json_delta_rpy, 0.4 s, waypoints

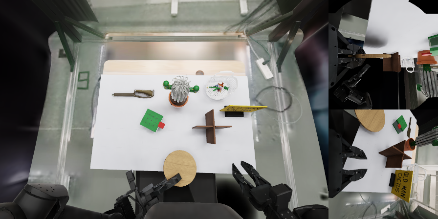R 43 -254 91, 60 21 -77, 30 -95 -3, 34. L -18 2 62, 47 -86 -20, 10 -18 98, 9. Camera 152 43 729, 19 4 -98, 3 -100 -3

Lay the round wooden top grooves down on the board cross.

{"right": {"position": {"x": 0.2, "y": 0.1, "z": 0.2}, "grip": 0.33}, "left": {"position": {"x": 95.5, "y": -57.9, "z": 115.5}, "rotation": {"roll": -8.0, "pitch": -1.5, "yaw": -11.0}, "grip": 0.00}}
